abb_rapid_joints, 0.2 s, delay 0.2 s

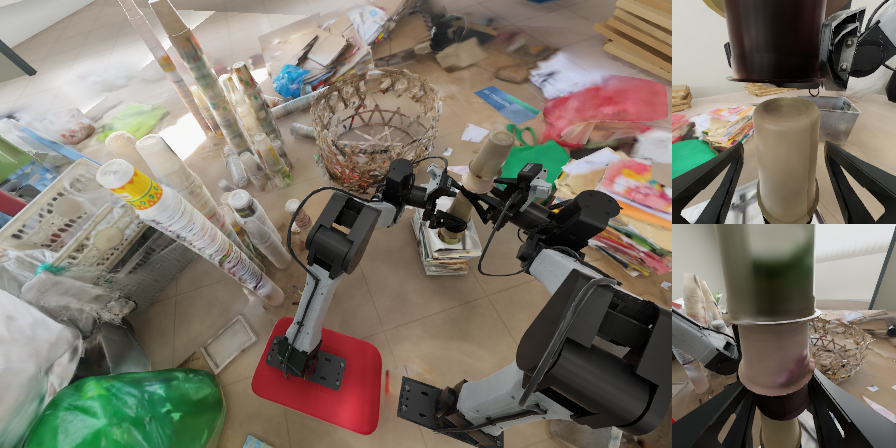R joints -18 109 59 48 -78 0, 448 -143 464, 50 87 0, 86 -50 -2, 52. L joints -17 137 85 51 79 1, 447 -136 381, -10 -100 0, -99 10 1, 87. Camera 42 0 948, 44 26 -86, 29 -95 -14
T_ROB_R: MoveAbsJ [-18.0,108.7,58.9,48.1,-77.9,-0.2], vmax, fine, tool0;
T_ROB_R: g_MoveTo 51.7;
T_ROB_L: MoveAbsJ [-16.6,137.0,84.6,51.1,79.1,0.6], vmax, fine, tool0;
T_ROB_L: g_MoveTo 87.0;

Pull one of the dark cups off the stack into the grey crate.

T_ROB_R: MoveAbsJ [-18.1,107.8,58.9,48.4,-78.5,-0.2], vmax, fine, tool0;
T_ROB_R: g_MoveTo 48.5;
T_ROB_L: MoveAbsJ [-11.4,132.7,83.9,46.7,84.5,1.3], vmax, fine, tool0;
T_ROB_L: g_MoveTo 87.6;
